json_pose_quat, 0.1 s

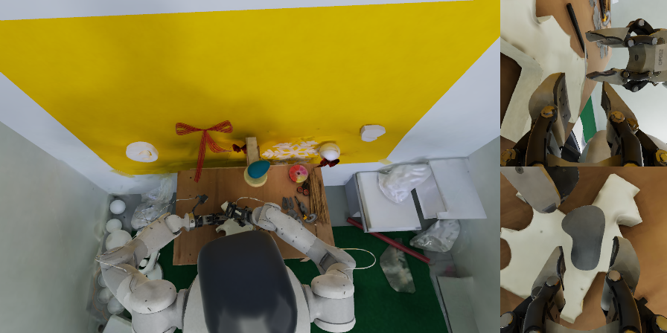R 367 46 86, 23 61 -76, 94 -35 0, 30. L 360 104 98, 17 -92 -35, -12 -37 92, 32. Camera 35 -28 1402, 41 0 -91, -4 -100 -2
{"right": {"position": [0.367, 0.046, 0.086], "rotation": [0.196, -0.770, -0.537, -0.283], "gripper": 0.030}, "left": {"position": [0.360, 0.104, 0.098], "rotation": [0.562, 0.820, -0.003, 0.107], "gripper": 0.032}}

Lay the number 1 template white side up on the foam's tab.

{"right": {"rotation": [0.195, -0.770, -0.537, -0.283], "gripper": 0.023}, "left": {"position": [0.363, 0.091, 0.094], "rotation": [0.565, 0.818, -0.002, 0.107], "gripper": 0.023}}
